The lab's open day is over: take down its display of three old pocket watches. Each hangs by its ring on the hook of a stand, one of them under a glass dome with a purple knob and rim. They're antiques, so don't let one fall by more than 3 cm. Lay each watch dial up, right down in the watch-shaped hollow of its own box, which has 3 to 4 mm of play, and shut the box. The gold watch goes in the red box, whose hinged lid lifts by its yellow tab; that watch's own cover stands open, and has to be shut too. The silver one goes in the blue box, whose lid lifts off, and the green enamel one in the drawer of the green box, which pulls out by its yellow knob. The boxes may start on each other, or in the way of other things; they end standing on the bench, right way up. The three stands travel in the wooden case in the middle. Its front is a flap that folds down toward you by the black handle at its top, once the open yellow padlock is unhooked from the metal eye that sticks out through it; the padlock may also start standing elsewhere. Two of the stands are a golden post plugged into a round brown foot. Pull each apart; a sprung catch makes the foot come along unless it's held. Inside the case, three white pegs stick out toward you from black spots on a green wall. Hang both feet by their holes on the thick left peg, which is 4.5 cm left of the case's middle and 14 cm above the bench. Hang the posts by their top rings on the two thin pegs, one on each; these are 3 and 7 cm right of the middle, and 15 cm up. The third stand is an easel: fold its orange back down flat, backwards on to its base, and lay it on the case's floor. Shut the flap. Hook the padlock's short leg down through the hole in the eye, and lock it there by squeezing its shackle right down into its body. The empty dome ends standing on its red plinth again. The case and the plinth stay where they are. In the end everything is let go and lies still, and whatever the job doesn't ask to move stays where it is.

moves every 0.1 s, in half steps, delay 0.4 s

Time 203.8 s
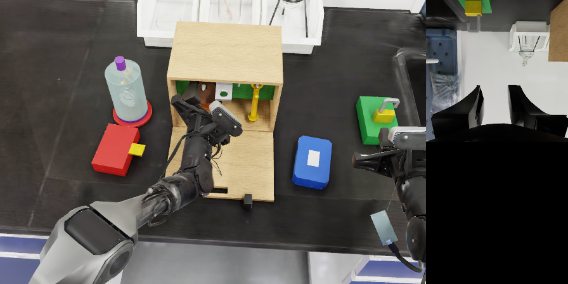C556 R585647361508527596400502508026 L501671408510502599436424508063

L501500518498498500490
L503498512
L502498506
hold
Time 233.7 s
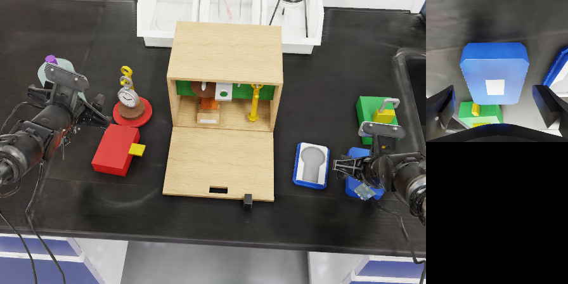C556 R587692366510585551402499521088 L438668403510550586408471527064

L537538507487512509500
L531534506490510507500
L526532504490508507500
L524528504493508509500
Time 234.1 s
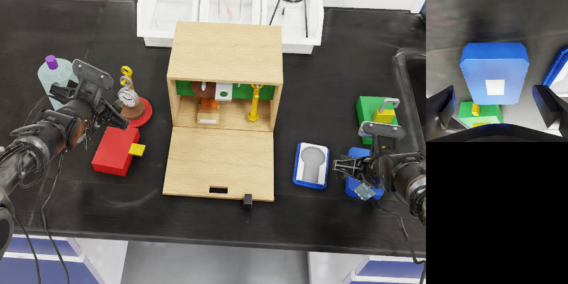C556 R587692366510585551402499521088 L446674405511559580411470535064

L522528502493508509500
L522526502495508508500
L520526502495510508500
L516524503494508506500
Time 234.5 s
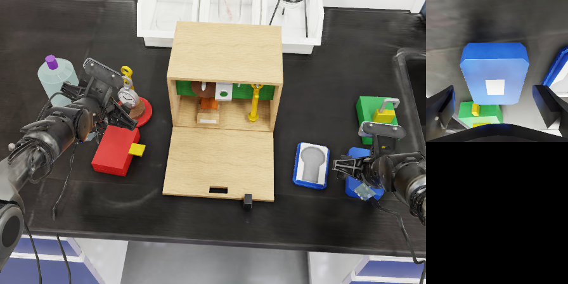C556 R587692366510585551402499521088 L450676406513563577413471539064

L510522501496506506500
L506518500496504506500
L506516498498504506500
L506516498498504504500
